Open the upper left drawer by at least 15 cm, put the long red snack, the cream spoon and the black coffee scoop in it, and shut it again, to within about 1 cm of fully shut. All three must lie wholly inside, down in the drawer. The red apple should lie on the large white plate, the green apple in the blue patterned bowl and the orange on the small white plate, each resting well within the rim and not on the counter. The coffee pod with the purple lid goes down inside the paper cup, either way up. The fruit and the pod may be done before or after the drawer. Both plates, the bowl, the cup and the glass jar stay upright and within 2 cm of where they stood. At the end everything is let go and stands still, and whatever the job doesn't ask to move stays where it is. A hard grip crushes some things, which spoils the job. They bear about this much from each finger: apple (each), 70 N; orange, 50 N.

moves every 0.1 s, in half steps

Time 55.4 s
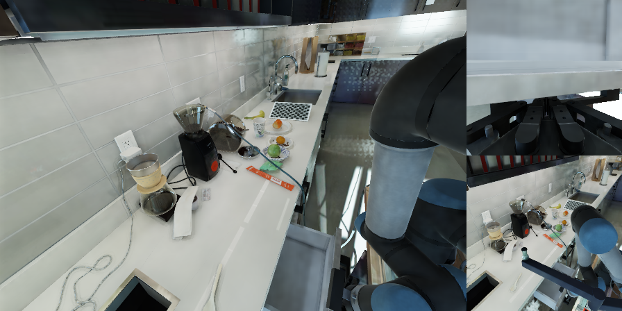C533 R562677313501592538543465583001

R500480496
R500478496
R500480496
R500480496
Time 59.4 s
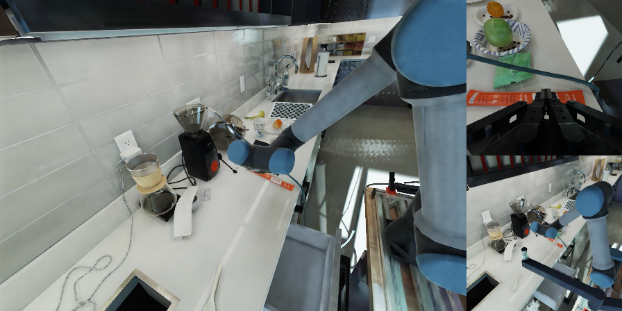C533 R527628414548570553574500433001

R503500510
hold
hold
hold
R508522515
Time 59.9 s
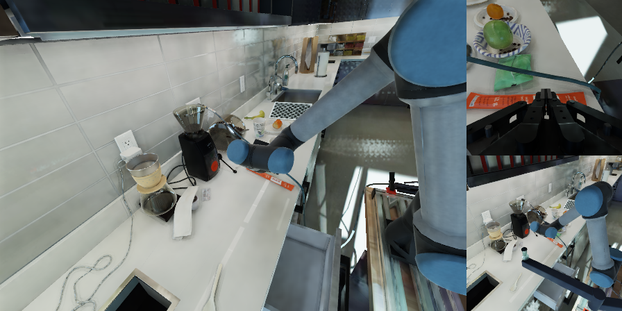C533 R527629415549569553574500432001

R526564543
R545598565
R548590558
R529548529
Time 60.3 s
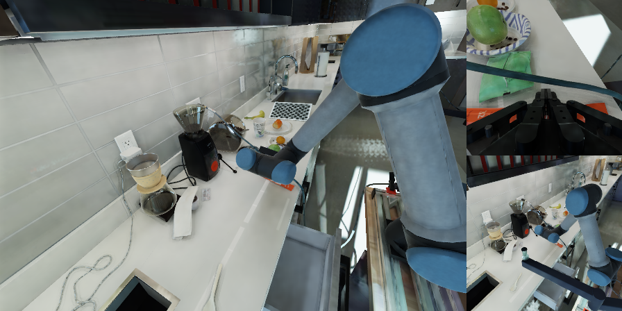C533 R534643425549569553574500432001

R511514507
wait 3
R498500496
R497502494
R493502491
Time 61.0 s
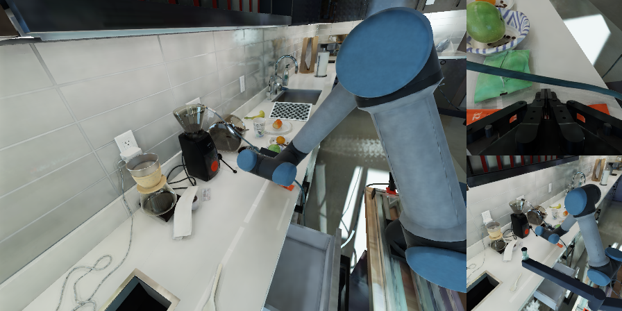C533 R534644424549569553574499432001

R493502491
R487500489
R483500488
R483500488
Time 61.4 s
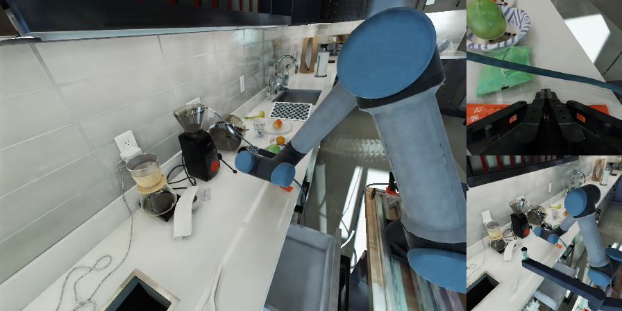C533 R532644423549569553574499432001

R485500490
R485500490
R483500490
R485502490
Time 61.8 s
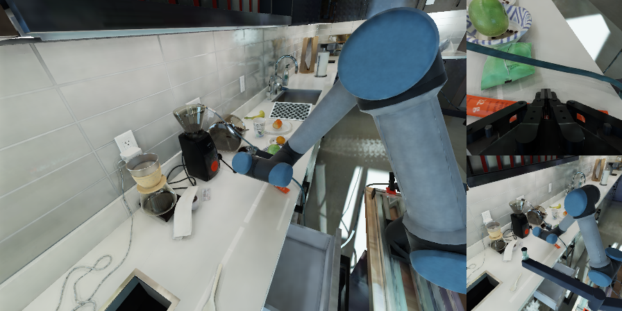C533 R530644421549569553574499432001

R487502491
R489502493
R489500493
R491502493
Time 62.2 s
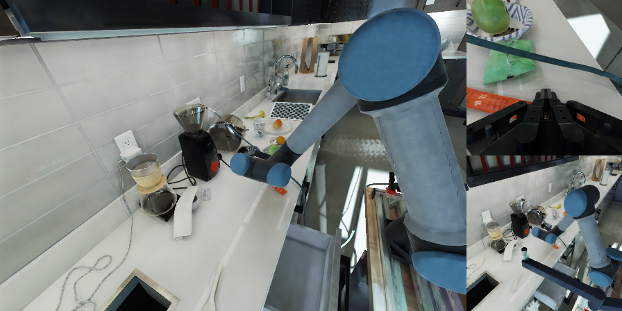C533 R528644420549569553574499432001

R491502493
R493502493
R492500495
R492500495
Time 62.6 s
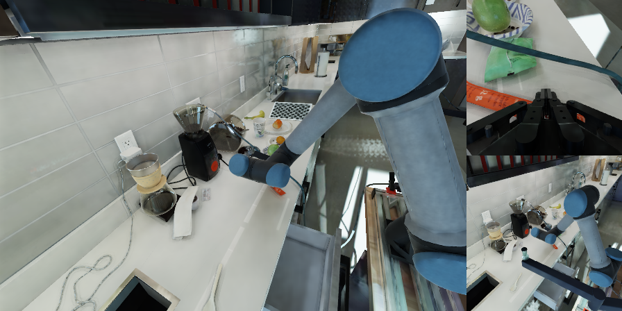C533 R527644419549569553574499432001

R492500495
R492502495
R492502495
R492502495
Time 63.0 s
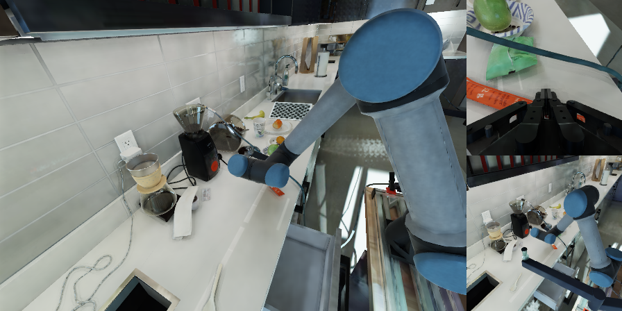C533 R526644418549569553574499432001

R492500495
R492500495
R492500495
R492502495
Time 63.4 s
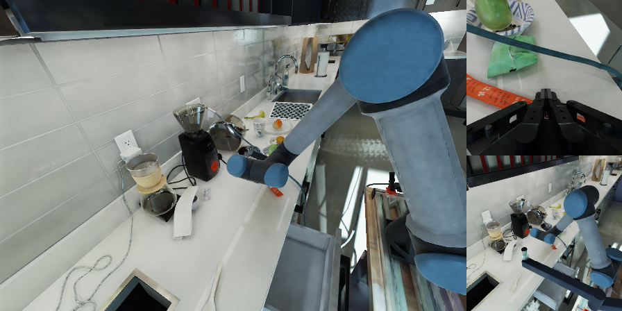C533 R525644418549569553574499432001

R492502495
R494502495
R496500498
hold
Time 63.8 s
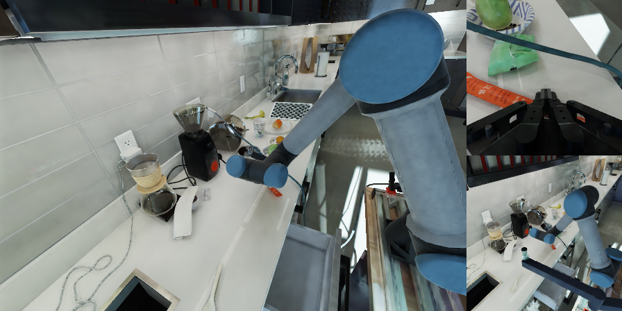C533 R525644417549569553574499432001

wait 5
R500500498494498499499
R502500498488494499499
R504500498480490498499
R506498499476486497499
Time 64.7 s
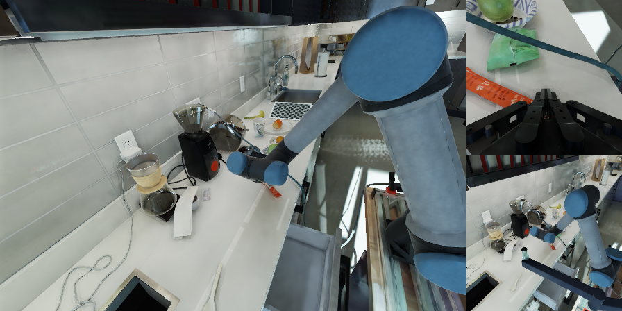C533 R525644417548573549577493436001

R506496499470482497499
R506494497466478498499
R507492495462474498499
R505490492462472500499
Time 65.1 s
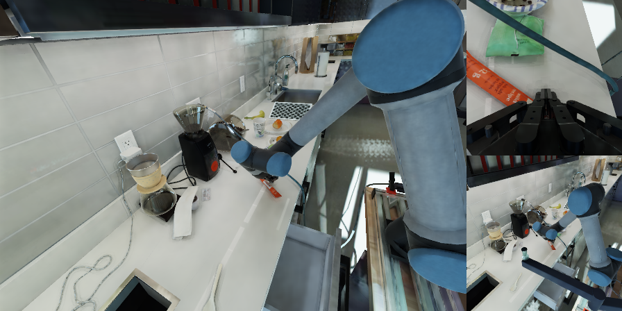C533 R525644416542582538585479451001

R503486492460468502499
R501484492459466506499
R501482492461462508499
R499480492463460510499
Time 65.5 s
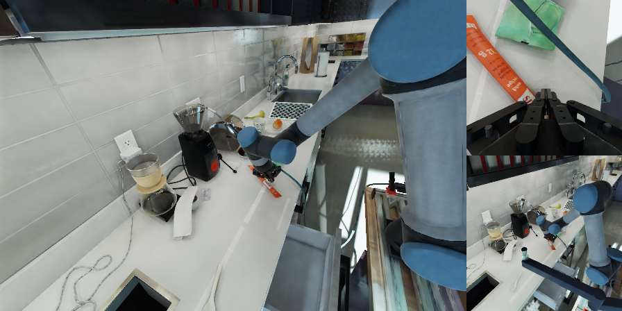C533 R525641414532592524594473478001

R497476492466458512499
R493474489468458515499
R493472489472458517499
R491472491474460517499
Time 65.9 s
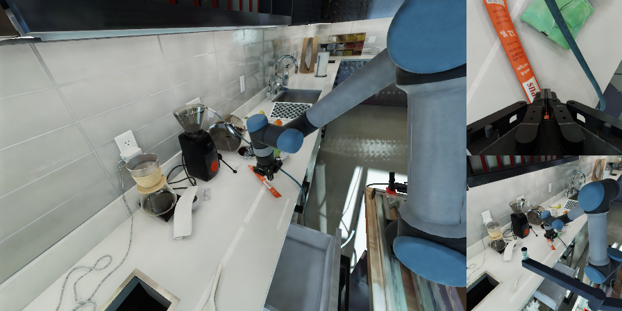C533 R523637412519598512598480509001

R493470493478462518499
R491472493482464518499
R492472495486468517499
R492476495490472515499
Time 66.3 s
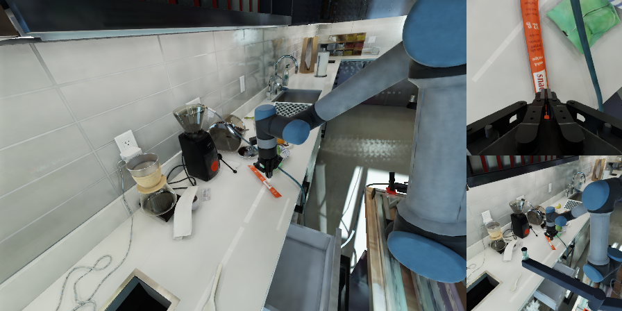C533 R521632411506600503595493532001

R496478498493478513499
R496482498495484510499
R500488500497490506499
R500494500
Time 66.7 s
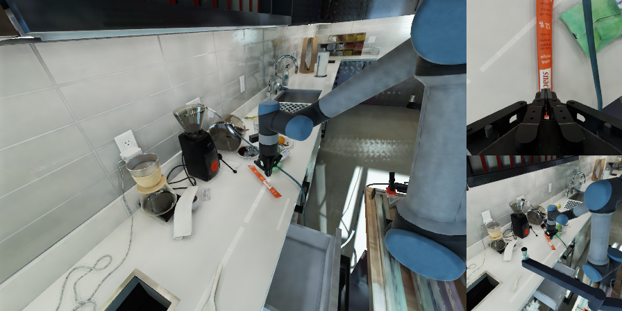C533 R520630411501600500591499541001

R502496502
hold
hold
hold
R502496500500500500540
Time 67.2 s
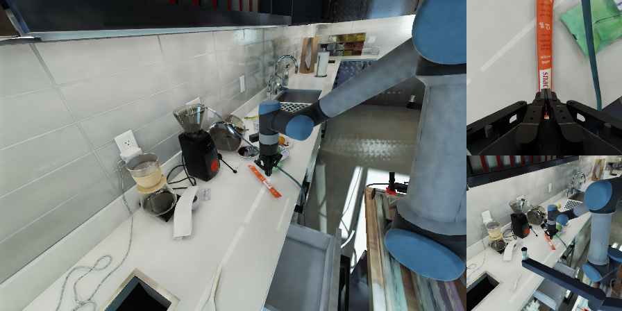C533 R521630411500600500591500541001

R502496500500500500540
R500498500500500500540
R500500500500500500535
R500500500500500500523
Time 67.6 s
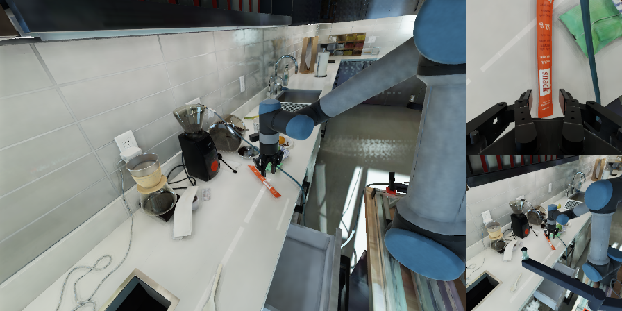C533 R521629411500600500591500541044

R500500500500500500512
hold
hold
R498534504
R495598508
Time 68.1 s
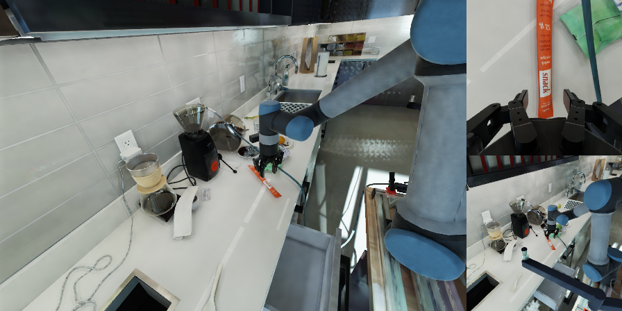C533 R520633411500600501591500541050

R497624508
R500582502
R502526500
hold
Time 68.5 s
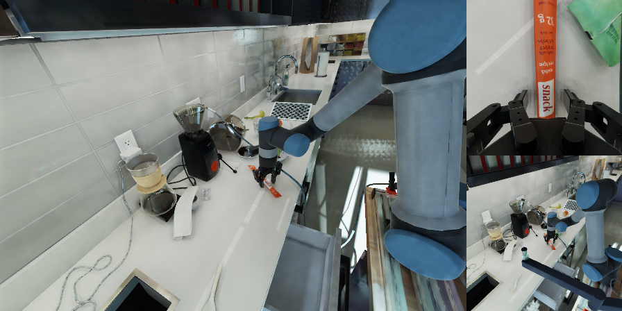C533 R520645412500600500591500541050

hold
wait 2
R500502498500498500460
R500500500500498500460
R500498500500500500460
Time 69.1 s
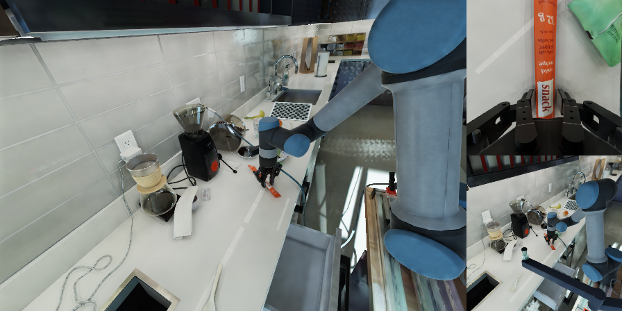C533 R520646412500600500591500542028

R500496500500500500467
R500496500500500500478
R500496498498500500480
R502498498498500500480
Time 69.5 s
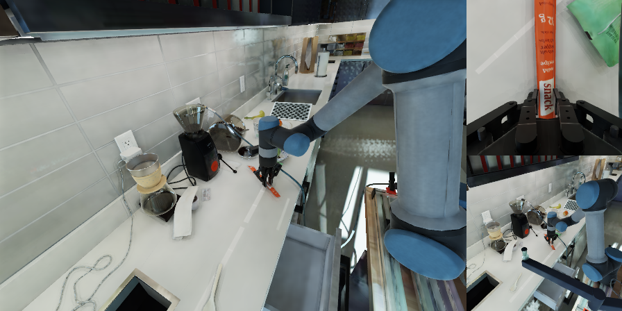C533 R520645412500600500591500542019

R500498500500500500481
R500500500
hold
hold
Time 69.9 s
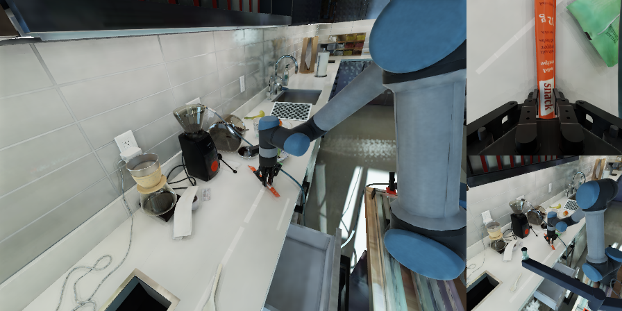C533 R520645412500600500591500542019

hold
R499494492
R495478469500506500490
R493456439500514500490
R490436406500522500485
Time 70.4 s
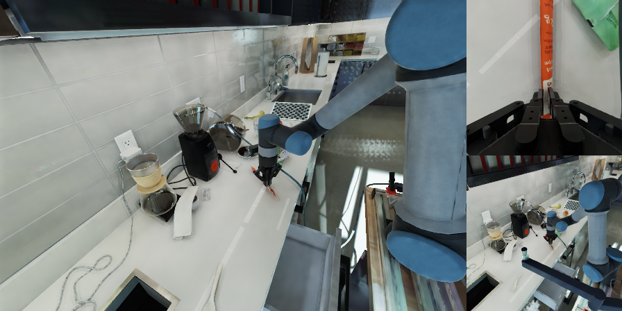C533 R519640405500600500593500536005

R493422383498526500493
R499414365500530500500
R510412354500534500500
R520416353502534500500
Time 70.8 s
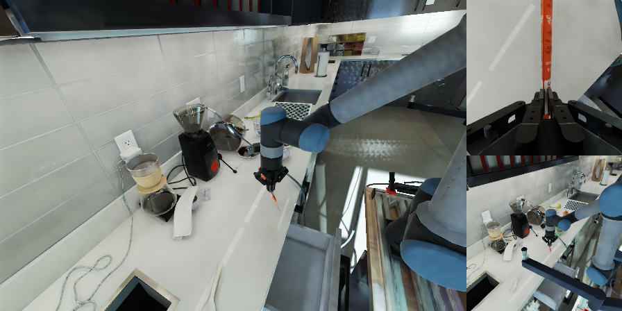C533 R520625381500600500598500517004

R529424360500532500496
R536436373500528500496
R538450391500526500496
R533462417502520500496
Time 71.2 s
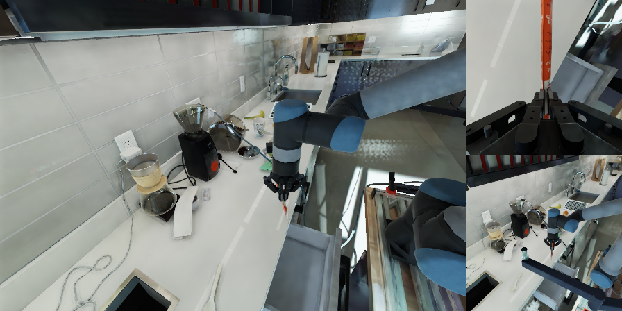C533 R526614359500600500600500499004

R522476448500512500496
R509488477
R503498494
hold
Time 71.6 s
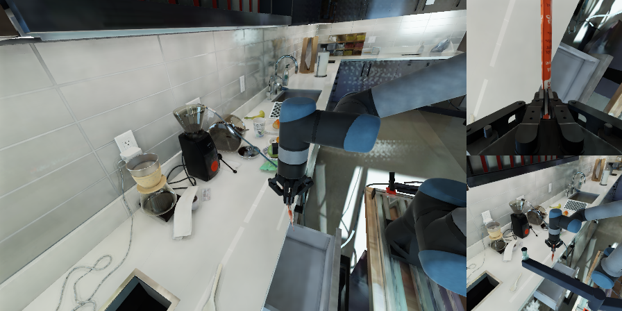C533 R528612354501600499600499496004

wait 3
R499508492502502500496
R499538468502508500496
R503580434500514500496
R517614401500520500496
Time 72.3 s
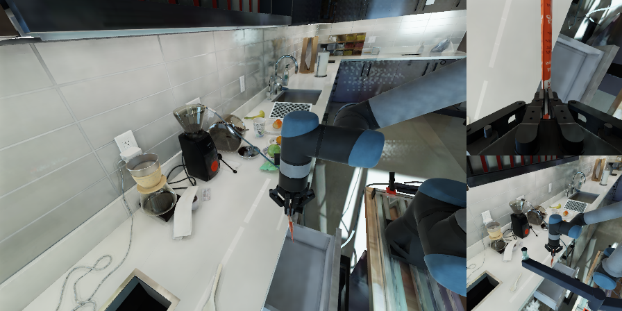C533 R528621346500600500599500490004

R535630379500522500496
R558630370500526500496
R574618373500524500496
R583598388500524500496
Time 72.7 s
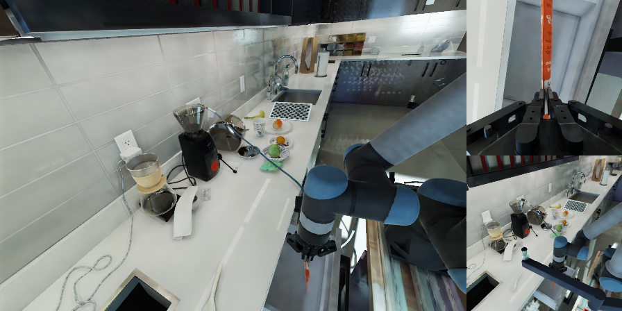C533 R539644324500600500597500474004

R576572416500518500496
R554544448500512500496
R524520479
R507506495
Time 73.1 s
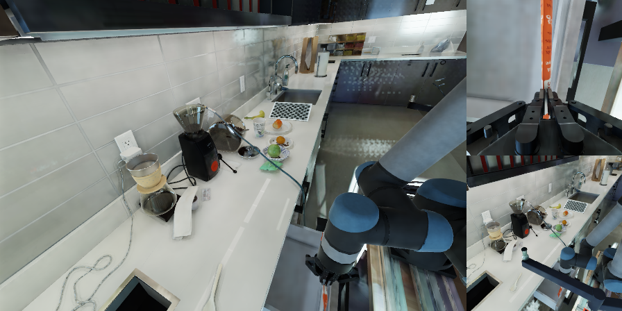C533 R547651315499600500595501468004

hold
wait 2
R498506502
R485520506500504498496
R468540513500508498496
